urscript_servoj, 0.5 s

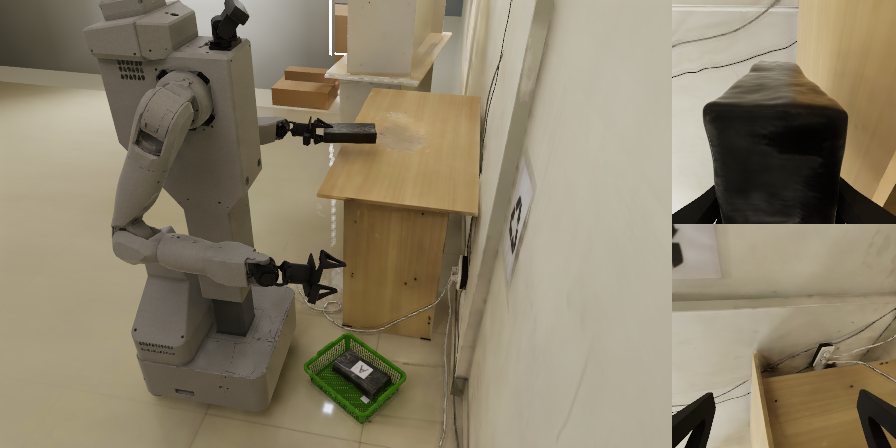R joints 27 -5 -13 118 -99 -32 -17, 456 -253 766, 89 37 -28, -24 -14 -96, 88. L joints -42 7 50 -108 -60 -37 -5, 262 617 812, 99 10 -6, -6 -1 -100, 49. Torso joints -389. Base. Head 25 40. Camera 656 -1340 1707, -15 81 -56, 98 18 0
servoj([0.4773, -0.0833, -0.2280, 2.0622, -1.7268, -0.5657, -0.2969]) # right
rq_move(4) # right
servoj([-0.7336, 0.1165, 0.8696, -1.8884, -1.0465, -0.6516, -0.0868]) # left
rq_move(117) # left
set_torso([-0.389])
set_base([0.000, 0.000, 0.0000])
set_head([0.4413, 0.6932])

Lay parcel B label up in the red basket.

servoj([0.4808, -0.0879, -0.1934, 2.0725, -1.6517, -0.5657, -0.1161]) # right
rq_move(0) # right
servoj([-0.7771, 0.1714, 0.8008, -2.0889, -1.0526, -0.6914, -0.0093]) # left
rq_move(239) # left
set_base([0.000, 0.000, 0.0005])
